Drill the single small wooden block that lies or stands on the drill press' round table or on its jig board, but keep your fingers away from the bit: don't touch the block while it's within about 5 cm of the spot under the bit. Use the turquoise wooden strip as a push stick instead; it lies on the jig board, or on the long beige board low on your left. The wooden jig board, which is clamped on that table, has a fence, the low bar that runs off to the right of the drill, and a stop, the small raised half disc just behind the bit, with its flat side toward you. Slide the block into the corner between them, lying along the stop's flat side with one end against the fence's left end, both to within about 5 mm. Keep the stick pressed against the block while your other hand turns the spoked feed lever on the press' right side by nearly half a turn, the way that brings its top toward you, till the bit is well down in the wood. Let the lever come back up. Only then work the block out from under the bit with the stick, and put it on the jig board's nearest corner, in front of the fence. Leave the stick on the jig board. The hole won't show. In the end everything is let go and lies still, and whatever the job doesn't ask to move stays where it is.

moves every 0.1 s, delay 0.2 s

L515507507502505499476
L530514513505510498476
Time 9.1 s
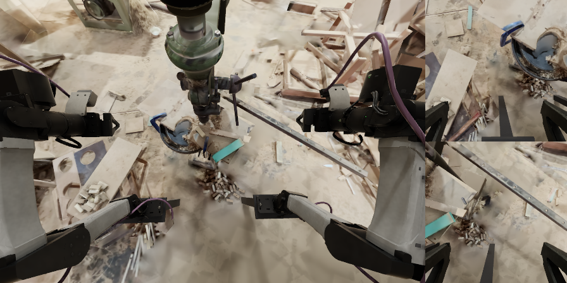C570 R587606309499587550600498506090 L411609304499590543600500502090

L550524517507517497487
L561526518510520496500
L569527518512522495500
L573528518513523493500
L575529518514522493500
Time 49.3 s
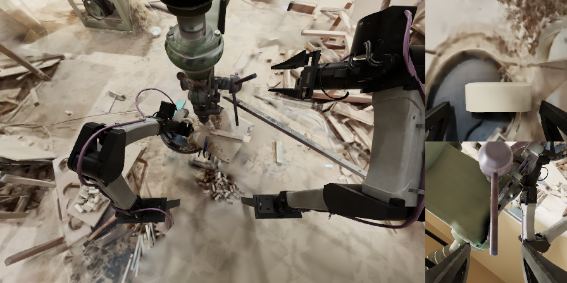C570 R541573321414542531499558419049 L468680337538586534588477459087

L505499508
L505499508
L505498507
L503498505
L501499502
hold
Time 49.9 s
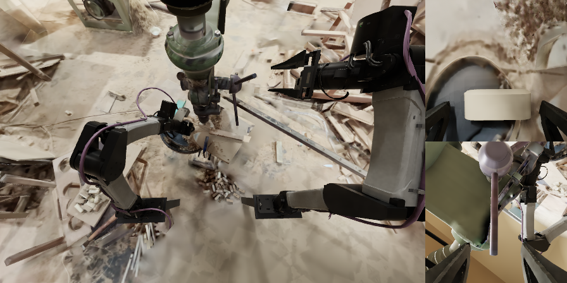C570 R541573321414542531499558419049 L469680338539585535588477458087

hold
hold
L499501499500500500460
L499501499500500500460
L499501499500500500460
L499501499499500500460
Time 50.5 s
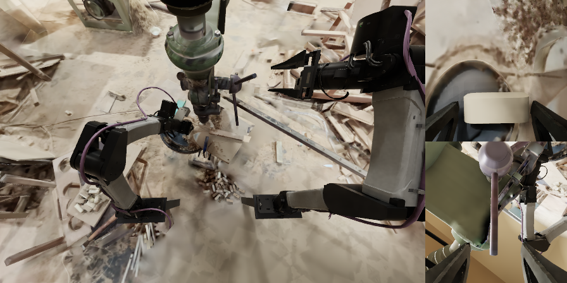C570 R541573321414542531499558419049 L469680339539585536588477457066

L499501499499500500460
L499501499499500500460
L498493495497499502490
L497485491495499503490
L492479480489497507490
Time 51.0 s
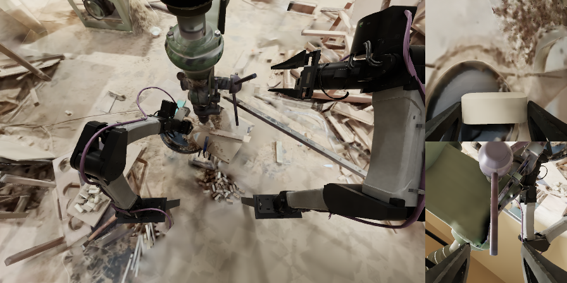C570 R541573321414542531499558419049 L469680339539585536588477457062

L488473469484496510490
L482467454478496516490
L477465441474495521490
L472465431472496525490
L468466424471497528490
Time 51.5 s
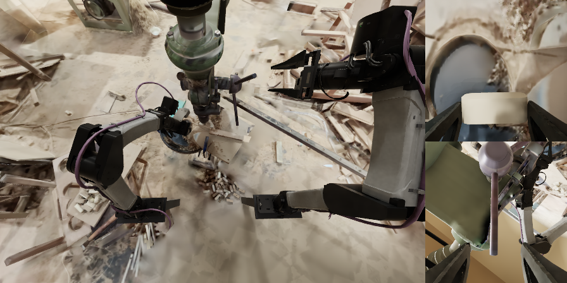C570 R541573321414542531499558419049 L467675331529593522590481462062

L465463424474498530490
L464458427477500532490
L465454433483504534490
L466451438487507536490
L474459448496512537490
